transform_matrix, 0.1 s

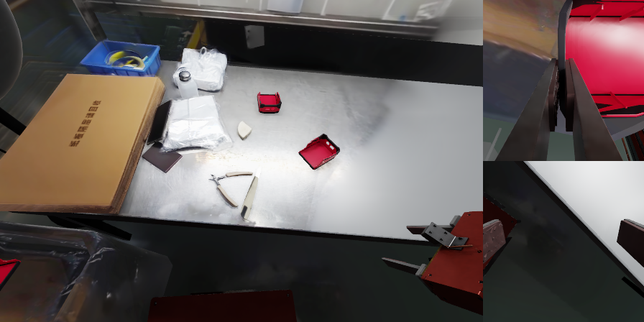R 324 -408 75, 24 6 -97, 61 -78 11, 94. L 288 537 44, -32 -3 -95, 20 -98 -4, 4. Camera 281 -31 512, 52 -6 -85, -5 -100 5
right matrix: 0.754 0.611 0.243 0.324 0.617 -0.785 0.057 -0.408 0.226 0.107 -0.968 0.075; gripper: 0.094
left matrix: 0.925 0.203 -0.322 0.288 0.204 -0.979 -0.032 0.537 -0.322 -0.036 -0.946 0.044; gripper: 0.004

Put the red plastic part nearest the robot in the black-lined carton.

right matrix: 0.754 0.611 0.243 0.324 0.618 -0.784 0.056 -0.408 0.225 0.108 -0.968 0.074
left matrix: 0.928 0.252 -0.274 0.275 0.289 -0.951 0.105 0.591 -0.234 -0.177 -0.956 0.045; gripper: 0.000
